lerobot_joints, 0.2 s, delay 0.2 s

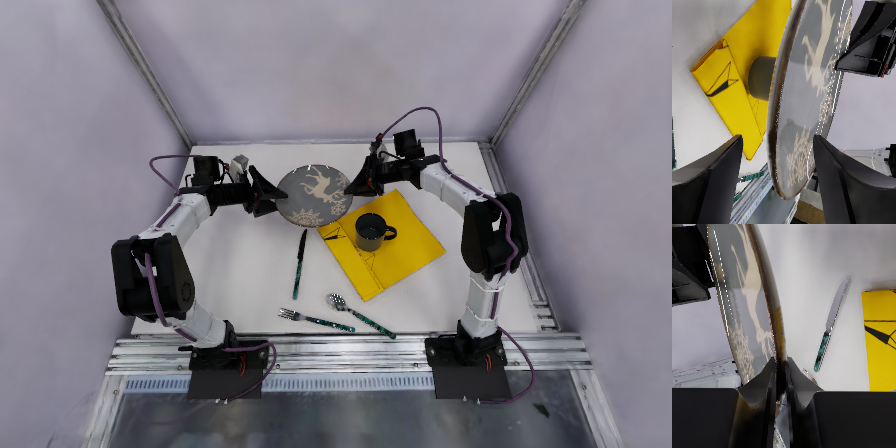R joints 18 115 90 -20 -53 44, 402 -16 172, 15 89 -42, 4 -43 -90, 6. L joints 4 95 65 -20 57 -39, 372 177 175, 41 -81 -41, 8 -42 90, 51. Camera -110 14 855, 51 1 -86, -1 -100 -2
{"right_j1.pos": 17.9, "right_j2.pos": 115.4, "right_j3.pos": 89.9, "right_j4.pos": -20.2, "right_j5.pos": -53.4, "right_j6.pos": 44.2, "right_grip.pos": 7, "left_j1.pos": 3.8, "left_j2.pos": 95.2, "left_j3.pos": 65.4, "left_j4.pos": -19.8, "left_j5.pos": 56.8, "left_j6.pos": -38.5, "left_grip.pos": 57}

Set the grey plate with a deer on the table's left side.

{"right_j1.pos": 17.8, "right_j2.pos": 115.7, "right_j3.pos": 90.0, "right_j4.pos": -20.5, "right_j5.pos": -53.2, "right_j6.pos": 44.2, "right_grip.pos": 0, "left_j1.pos": 3.7, "left_j2.pos": 95.2, "left_j3.pos": 65.2, "left_j4.pos": -19.5, "left_j5.pos": 56.7, "left_j6.pos": -38.7, "left_grip.pos": 0}
